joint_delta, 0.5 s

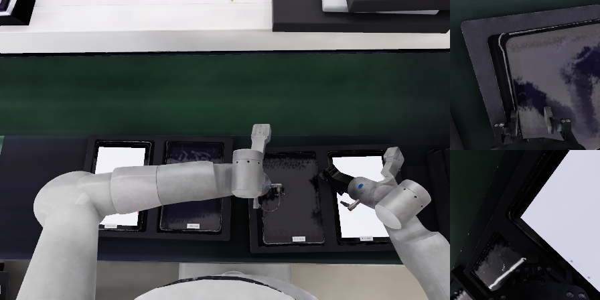R joints -24 45 1 -122 129 18 -58, 337 -243 40, 43 30 -85, -65 -55 -52, 0. L joints -54 14 86 -98 -142 10 75, 293 -87 34, 4 -25 -97, -5 -97 25, 38. Camera 147 1 855, 31 3 -95, 1 -100 -3

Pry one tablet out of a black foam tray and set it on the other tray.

R501499493504508504495500 L507523508430562482463498
